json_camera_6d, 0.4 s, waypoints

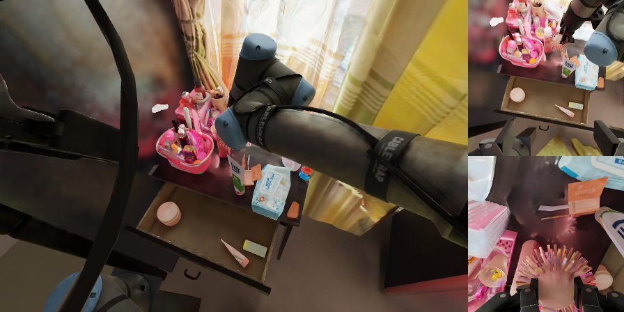R -5 -67 707, -18 56 81, -13 80 -58, 38. L -157 -5 250, 17 19 97, 98 10 -20, 88. Camera 696, -10 -58 -81
{"right": {"position": [-0.005, -0.067, 0.707], "rotation": [0.975, 0.210, 0.070, -0.131, 0.802, -0.583], "gripper": 0.038}, "left": {"position": [-0.157, -0.005, 0.250], "rotation": [0.136, -0.977, 0.164, 0.975, 0.103, -0.195], "gripper": 0.088}}

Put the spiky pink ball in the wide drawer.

{"right": {"position": [-0.150, 0.005, 0.647], "rotation": [0.930, 0.294, 0.220, -0.150, 0.851, -0.503], "gripper": 0.000}, "left": {"position": [-0.157, -0.005, 0.250], "rotation": [0.137, -0.977, 0.164, 0.975, 0.104, -0.196], "gripper": 0.088}}
